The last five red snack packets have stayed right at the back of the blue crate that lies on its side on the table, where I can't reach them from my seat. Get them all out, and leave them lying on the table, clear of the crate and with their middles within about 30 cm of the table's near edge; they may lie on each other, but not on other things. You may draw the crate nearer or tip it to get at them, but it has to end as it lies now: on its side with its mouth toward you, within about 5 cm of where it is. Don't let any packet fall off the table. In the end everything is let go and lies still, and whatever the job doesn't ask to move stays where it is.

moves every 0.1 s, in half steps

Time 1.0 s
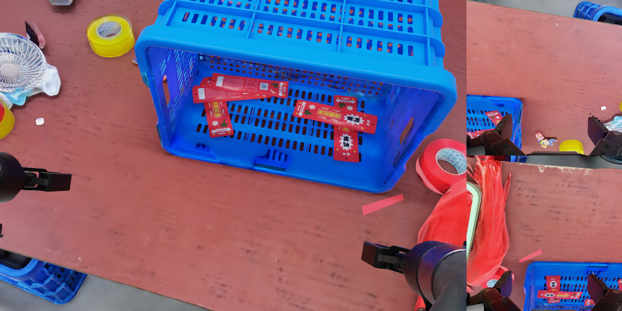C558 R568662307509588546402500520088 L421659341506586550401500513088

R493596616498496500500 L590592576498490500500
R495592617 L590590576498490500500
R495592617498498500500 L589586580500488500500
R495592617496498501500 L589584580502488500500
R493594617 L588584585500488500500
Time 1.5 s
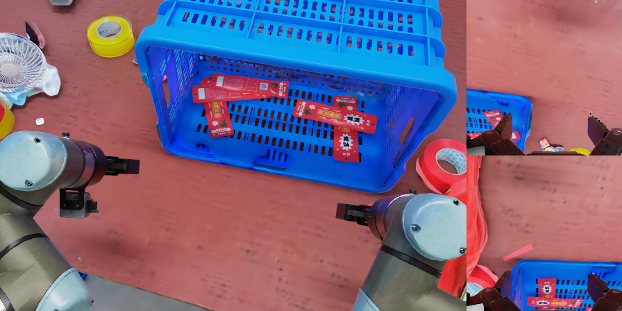C558 R567684333508589544402500518088 L441679359502587550400500504088

R493594617498496500500 L588582587500490500500
R493594617 L587580589500490500500
R495594617498496499500 L585580590500490500500
R498592620 L586580592500490500500
R502592619496498501500 L586578593500490500500
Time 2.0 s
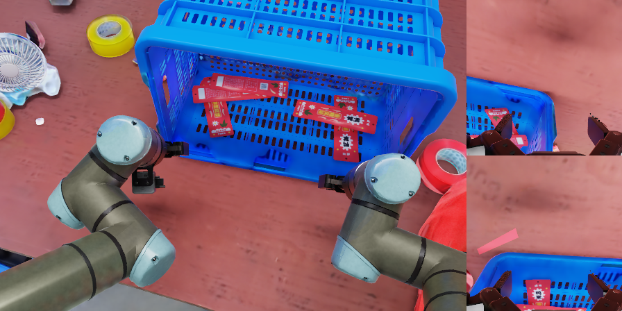C558 R566705360507590543401500516088 L461698380498587550400500496088

R509588622 L585576596500490500500
R515586622498498500500 L583576596500490500500
R523578622 L583576596500490500500
R531572620 L581578597500490500500
R536554600 L578574595500492500500
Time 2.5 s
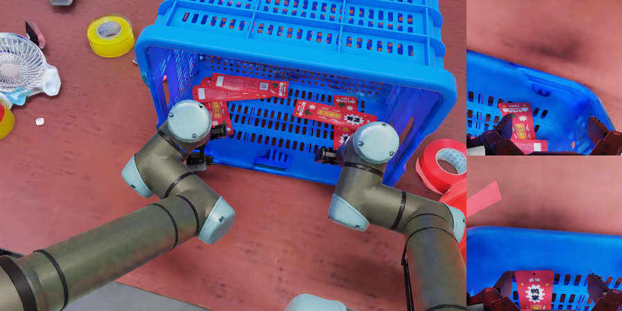C558 R571723388507590543401500515088 L480714402494587550401500489088

R537542581498498500500 L575574590500492500500
R528524553 L563562577500492500500
R524516537 L553552563500492500500
R510506514 L533536541
R506502507 L522524529
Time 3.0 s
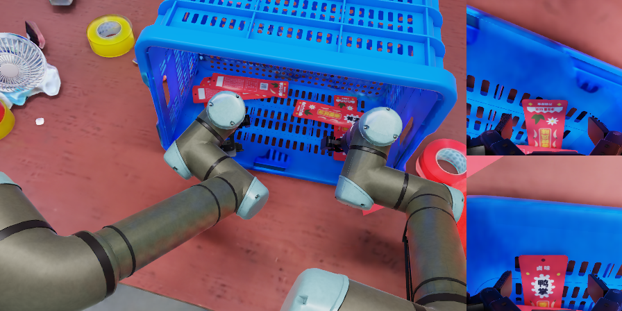C558 R576728398506591542401500514088 L493726416492586550401500484088

L507512513
L501506506
hold
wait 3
R504504509 L497506511
R507510519 L497510519
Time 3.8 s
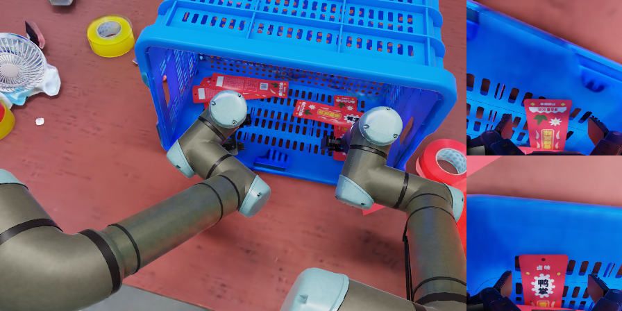C558 R576728398506591542401500514088 L493727418492586550401500484088

R513522536 L494522539
R518530547 L492528548
R514532540 L492532541
R508532525 L496532524
R502530510 L501530510
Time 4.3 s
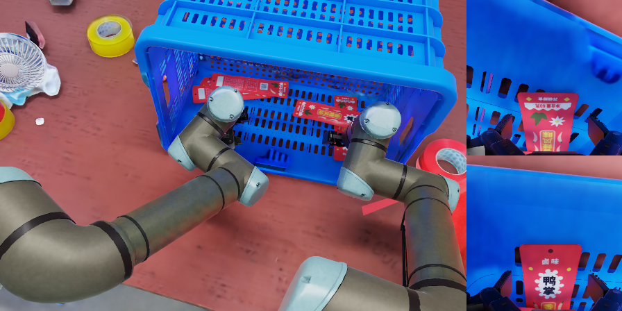C558 R579734406506591542401500514088 L492734426492587549401500484088

R502526508 L500526508
R500516502 L501514504
R498506500 L500506502
R498500500500500500460 L502500500500500500460
R498500500500500500460 L502500500500500500460
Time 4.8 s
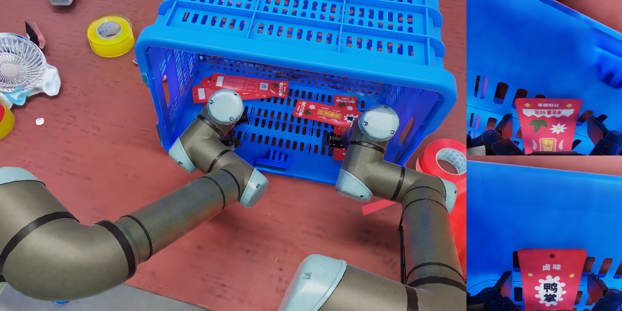C558 R579737407506591542401500514079 L492736427492586550401500484079

R498500500500500500460 L502500500500500500460
R498502500500500500466 L502500500500500500465
R498504499498500500470 L501496496498500500470
R498504499498500500471 L501496498500500500471
R498504499498500500471 L500496498500500500471
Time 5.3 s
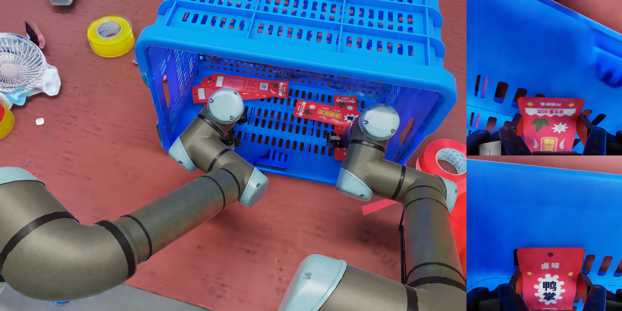C558 R580736407506591542401500515065 L492736427492587549401500484065

R498504499
R498504499
R498504499
R498504499
R498504499
R498504499
R498504499
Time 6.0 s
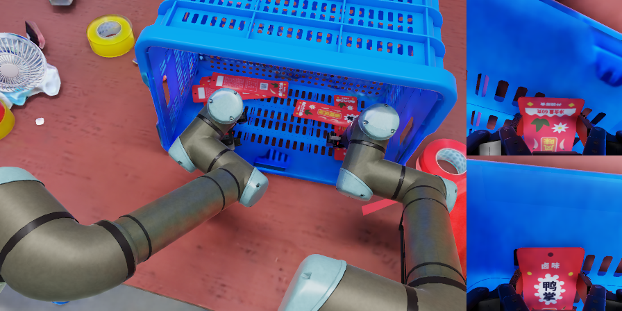C558 R580736407506591542401500515065 L492736427492586550401500484065

R498504499
R498504499
R496498493 L500494494
R495492487 L499488488
R491490465 L493486467
R489488451 L491490451
R485488425 L488494422
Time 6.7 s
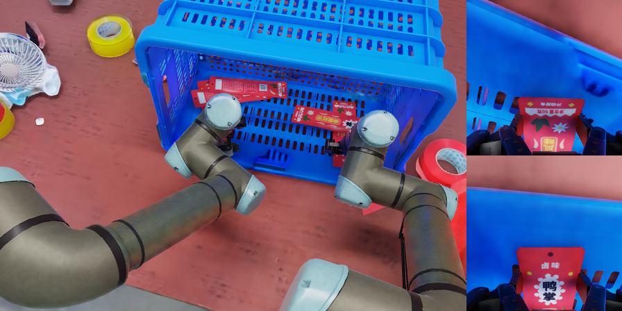C558 R577736400506591541401500514065 L490734420492587549401500484065

R483490409 L486498406
R478492392 L482498391
R480492390 L481498387
R479492386 L482498383
R479492386 L482498383
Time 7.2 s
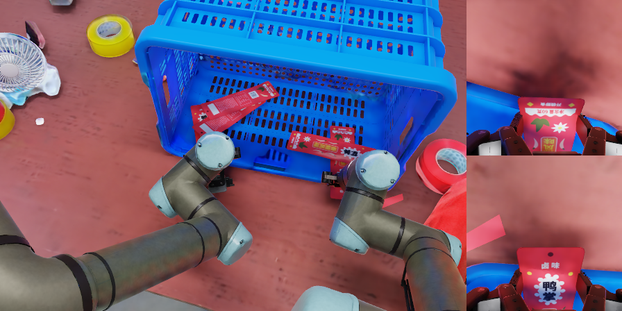C558 R572735375506591541401500514065 L486734394492587549401500484065

R479492386 L483498385
R479492388 L483498385
R479492388 L483500385
R477494386 L483498385
R479494386 L481498385
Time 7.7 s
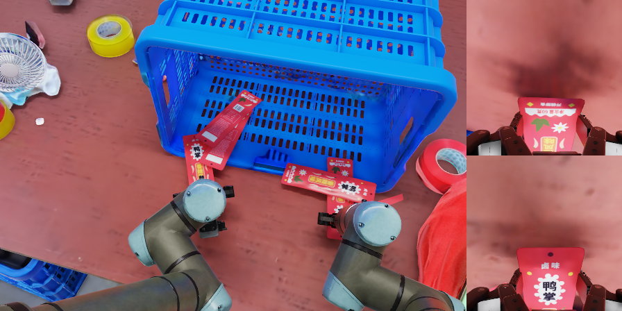C558 R567735351506591541401500514065 L482734370492587549401500484065

R479496386 L482498383
R479494386 L482500383
R477496386 L482500383
R478494390 L483500387
R478496390 L483500387
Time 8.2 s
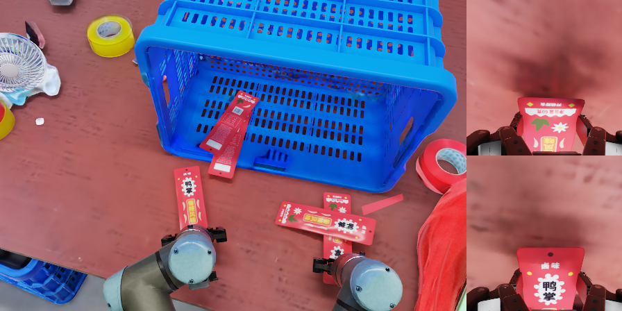C558 R561735322506591541401500514065 L478733341492586550401500484065

R482500407 L485504403
R486504421 L487510419
R491518451 L490524447
R495528464 L494534462
R498532484 L497534482
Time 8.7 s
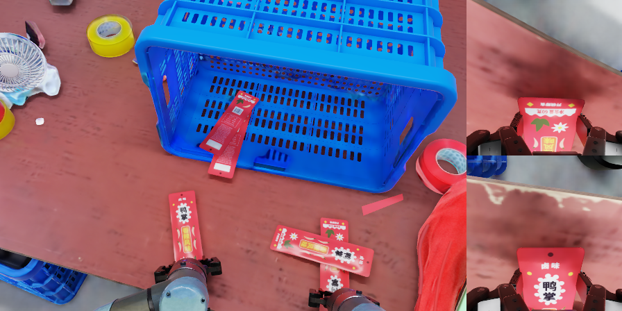C558 R558739308506591541401500514065 L475737326492586550401500484064

R499526490 L498530490
R501514498 L499518496
R502504500 L500510498
hold
hold
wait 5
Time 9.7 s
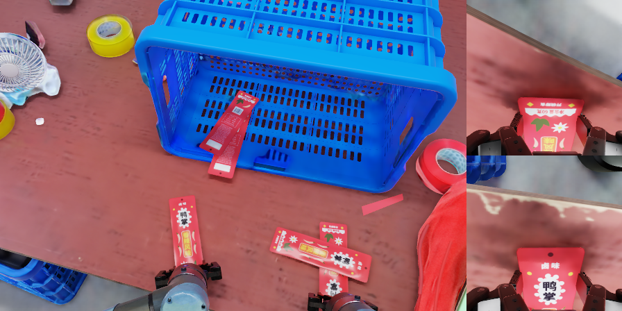C558 R558741307506591541401500514065 L475740325492586550401500484064

hold
R500500500502500500524 L500500500500500500524
R500500500502500500524 L500500500500500500523
R500492500500500500524 L500490500500500500523
R500486498498500500516 L500480500500500500516
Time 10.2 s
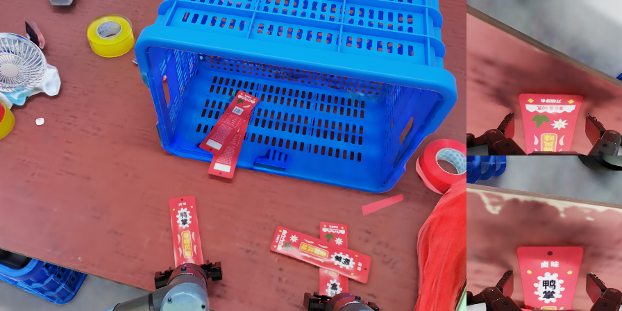C558 R558740307506591542401500515087 L475740325492586550401500484085

R501460498 L504458515500502500500
R501442496 L508444531500506500500
R509412487 L521452573500514500500
R514400476 L531472604500520500500
R521388468 L538488633500526500500
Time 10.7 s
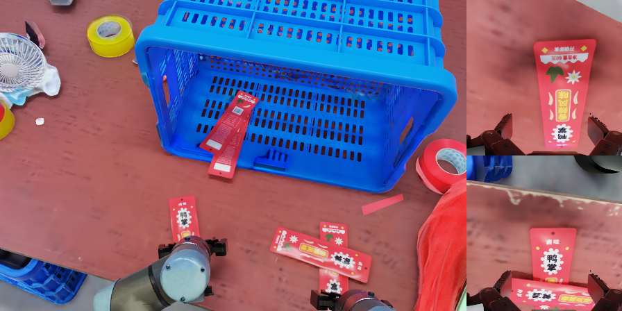C558 R560724303506591541401500515088 L479731339496586550400500493087

R520390466 L537490637498526500500
R518406473 L538490639498528500500
R514422476 L540490638500526500500
R509450485 L538490633500526500500
R508466490 L537490629500526500500
